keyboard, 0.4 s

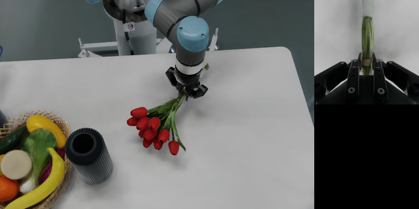R 88 929 521, 0 100 0, 82 0 -58, 24. Camera 971, 0 89 46, 100 0 0

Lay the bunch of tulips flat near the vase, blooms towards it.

> x23
